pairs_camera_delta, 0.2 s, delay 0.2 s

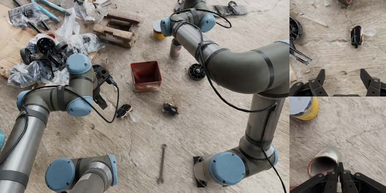R 211 -306 1104, 1 40 91, 100 -4 1, 6. L -218 22 907, 1 41 91, 69 66 -30, 80. Camera 999, -1 -41 -91

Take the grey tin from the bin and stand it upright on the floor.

R: position x=+0 y=+4 z=+11 rotation rx=+0.0 ry=-0.1 rz=+0.0 grip=-6 | L: grip=+1
